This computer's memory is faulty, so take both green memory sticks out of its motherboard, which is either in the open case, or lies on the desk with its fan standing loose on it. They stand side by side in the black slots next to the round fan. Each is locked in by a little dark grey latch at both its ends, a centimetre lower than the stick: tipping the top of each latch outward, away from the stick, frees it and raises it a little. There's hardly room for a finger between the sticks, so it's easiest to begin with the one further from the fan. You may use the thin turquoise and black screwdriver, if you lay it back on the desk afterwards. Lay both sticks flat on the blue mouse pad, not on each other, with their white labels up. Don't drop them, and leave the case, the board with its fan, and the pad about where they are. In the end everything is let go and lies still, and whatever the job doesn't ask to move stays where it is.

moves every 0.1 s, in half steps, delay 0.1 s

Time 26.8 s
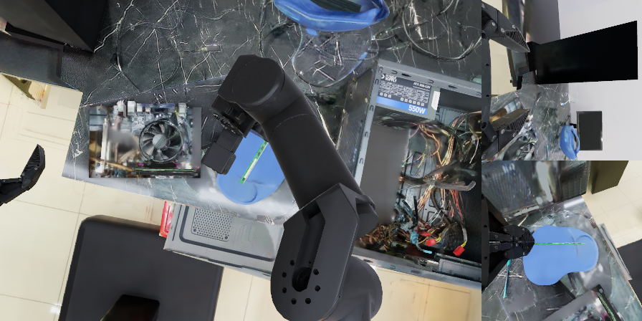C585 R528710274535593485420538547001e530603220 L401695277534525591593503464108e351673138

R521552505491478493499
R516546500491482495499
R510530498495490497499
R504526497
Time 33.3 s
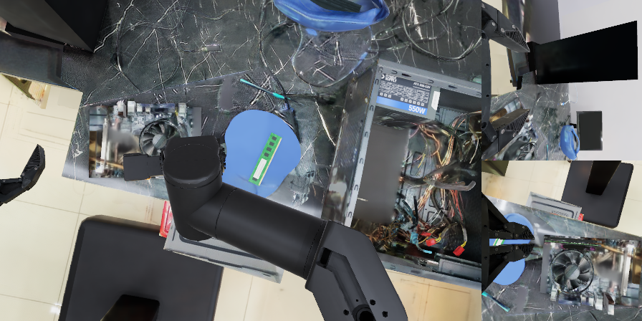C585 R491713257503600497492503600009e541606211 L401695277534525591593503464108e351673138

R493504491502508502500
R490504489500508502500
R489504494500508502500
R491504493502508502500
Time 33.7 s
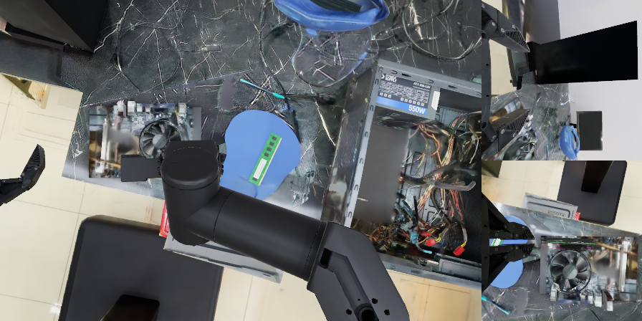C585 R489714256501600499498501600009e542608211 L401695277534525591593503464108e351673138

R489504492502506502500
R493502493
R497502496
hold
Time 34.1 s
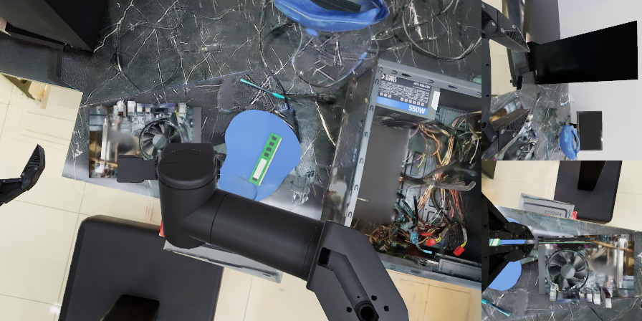C585 R487714255500600500501500600009e542610212 L401695277534525591593503464108e351673138

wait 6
R505512493
R510526486
R513536482
R511540480
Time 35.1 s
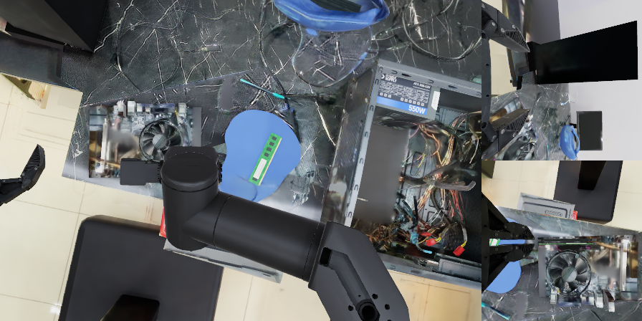C585 R488717254500600501501499600009e542612211 L401695277534525591593503464108e351673138

R506536487
R501532492
R498524498
R491520497
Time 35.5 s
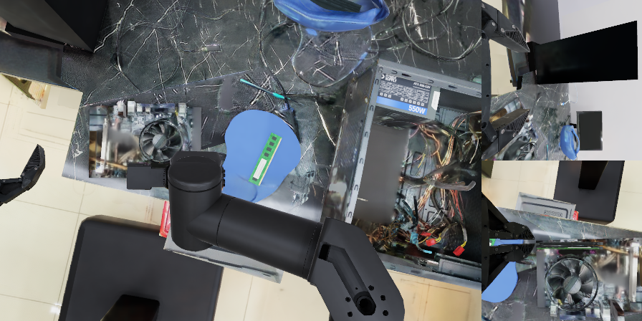C585 R489723252500600500502500600009e543615211 L401695277534525591593503464108e351673138

R494518499
R498516498
R502512502
R504512501
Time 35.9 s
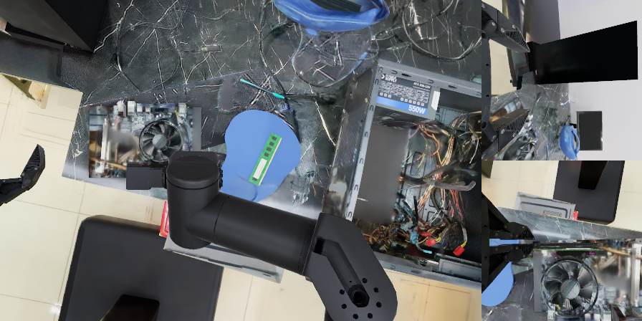C585 R488726252500600500502500600009e542617212 L401695277534525591593503464108e351673138

R510510498
R516510496
R519510495
R521510495
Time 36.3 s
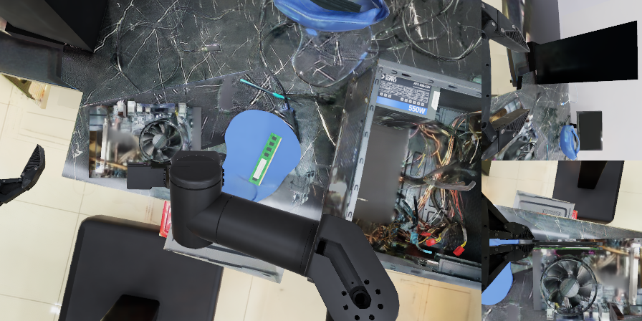C585 R488726252499600500501500600009e543617211 L401695277534525591593503464108e351673138

R519508495
R514506496
R509498495
R505490495
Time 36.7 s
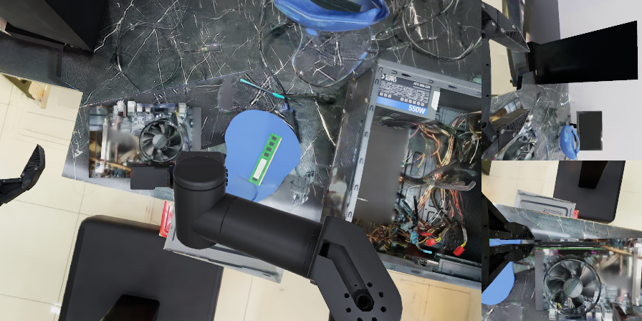C585 R490726252499600501501499600009e544616210 L401695277534525591593503464108e351673138

R499474496
R494458503
R495468507
R499486506
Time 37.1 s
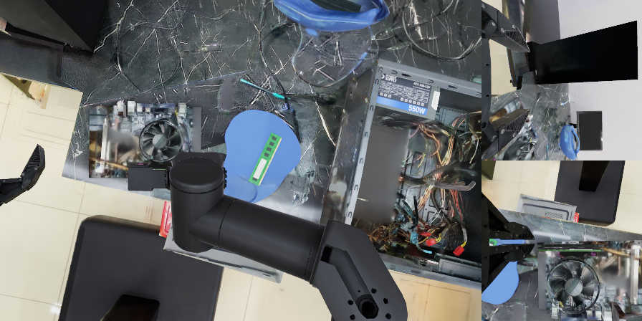C585 R490721251500600499501501600009e544614210 L401695277534525591593503464108e351673138

hold
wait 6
R485502506
R473502510
R471504510
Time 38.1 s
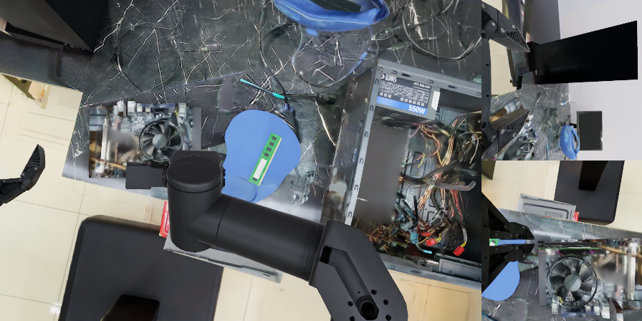C585 R489720252501600500502500600009e543613211 L401695277534525591593503464108e351673138

R479508507
R481510505
R483508505
R484506504
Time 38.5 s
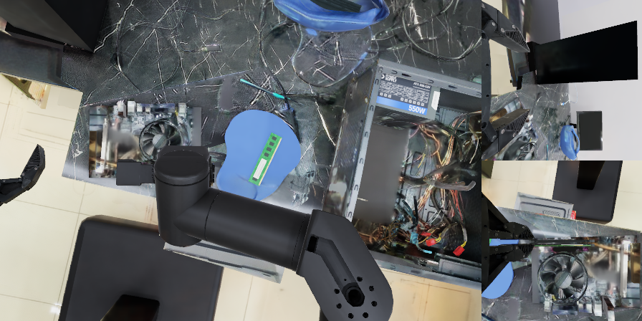C585 R485721254501600500502500600009e540615214 L401695277534525591593503464108e351673138

R490508503
R494512501
R496514501
R496514499
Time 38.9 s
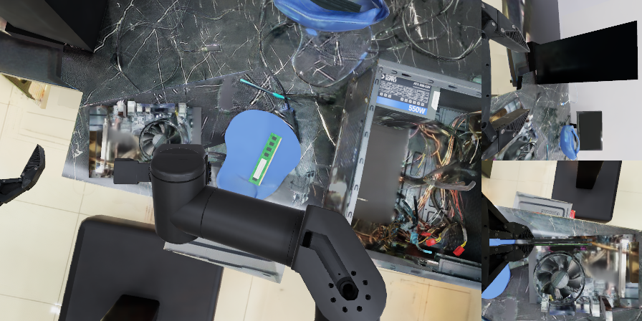C585 R484723254500600500502500600009e539616215 L401695277534525591593503464108e351673138

R496512499
R498508498
R498504500
hold
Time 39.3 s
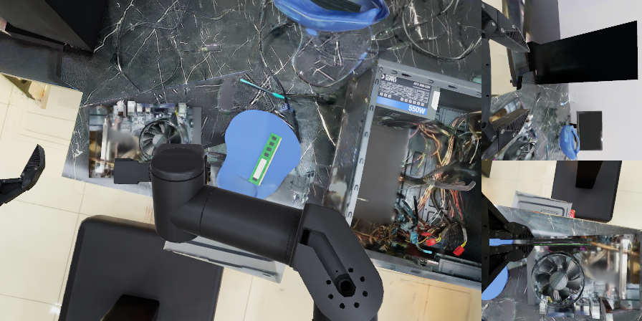C585 R483724254500600500502500600009e538617215 L401695277534525591593503464108e351673138

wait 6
R500500500500500500490
R500500500500500500490
R500500500500500500495
hold
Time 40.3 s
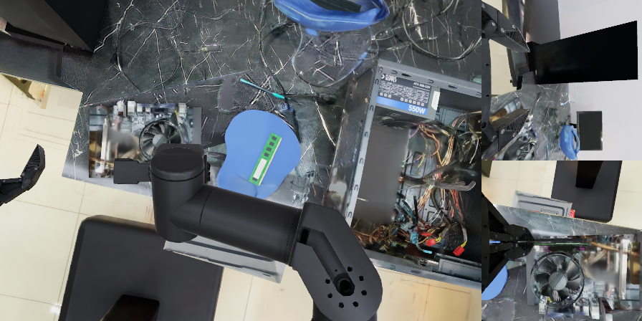C585 R483724254500600500501500600002e538617216 L401695277534525591593503464108e351673138

R500498500
R500494500
R500486500
R500478500
R499464504
R499454508
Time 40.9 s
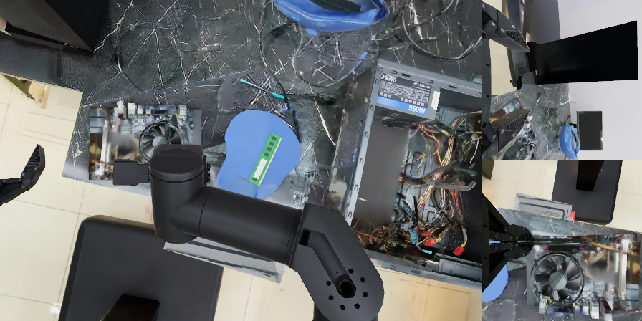C585 R483723253501600498501502600002e538616215 L401695277534525591593503464108e351673138

R498442512
R498436512
R498456512
R498476514
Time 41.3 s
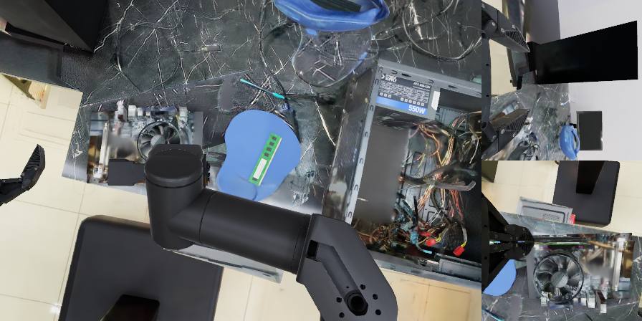C585 R483714253501600498501502600003e539611214 L401695277534525591593503464108e351673138

R500490510
R500490510
R499490508
R499490508
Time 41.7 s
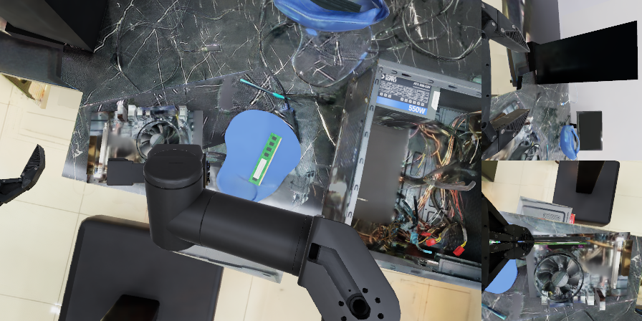C585 R483713253501600498501502600003e539610214 L401695277534525591593503464108e351673138

R499492508
R499496506
R499496504
R499498504
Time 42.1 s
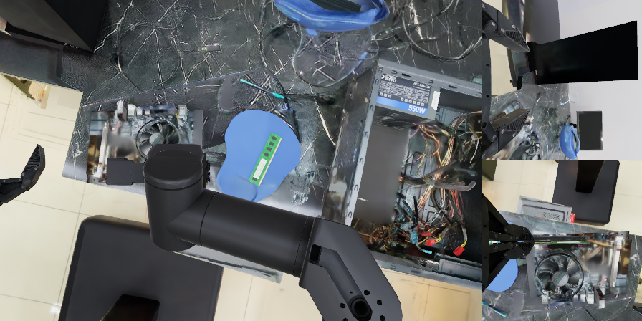C585 R483712254500600499501501600003e540610214 L401695277534525591593503464108e351673138

hold
hold
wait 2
R500504500 L509504495496508503460
R500510500 L519510489495514507460
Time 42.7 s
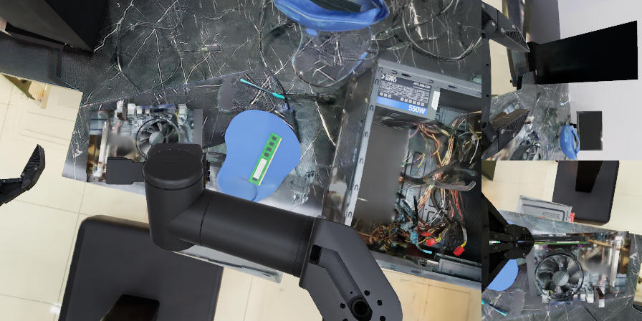C585 R483712254500600500502500600003e540610214 L401696277535525590593503463106e350672139

R500514498 L528512486493522509460e440488531
R499518496 L538516482490528512460e434488542
R499520494 L539518480490532516460
R501522492 L541516480490532514460
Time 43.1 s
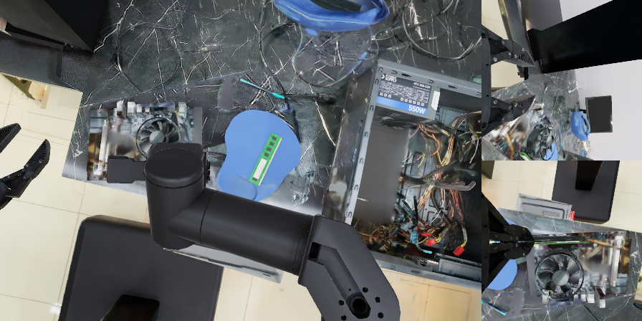C585 R483713255500600501502499600002e539611214 L407700273547534581585506448054e340671144

R502526488 L541516480490532514460
R502528484 L542514482490532514467
R502528484 L542516482490532514480
R500528486 L544516481490534512494
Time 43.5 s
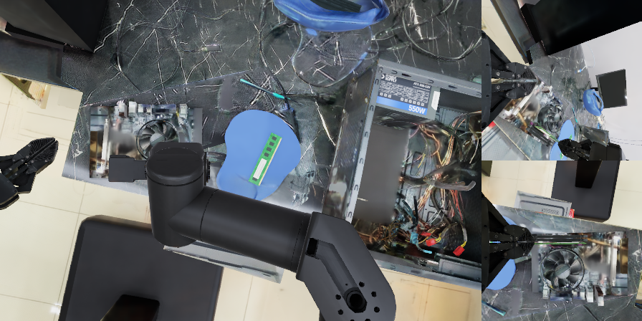C585 R483716256500600502502498600002e539613214 L416704268560546565570508430003e332671156

R502528486 L545516479490534512500
R502526484 L542518482490532514500
R502526484 L541518480490532514500
R500524484 L542518482490532514500
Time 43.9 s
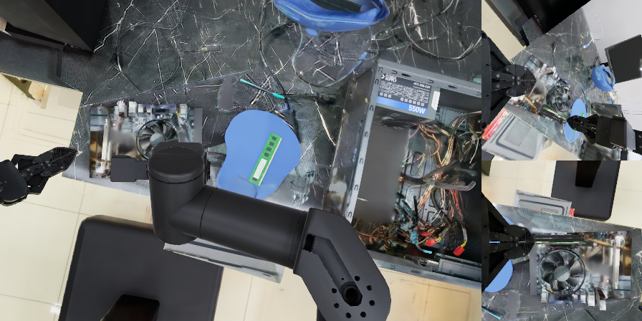C585 R483719256500600502502498600002e539614215 L425708263569557545551507414000e326671172

R502524484 L544520481490534514500
R502522486 L544520481490534514500
R502520486 L544524483492528511500
R502518486 L543524487493522509500
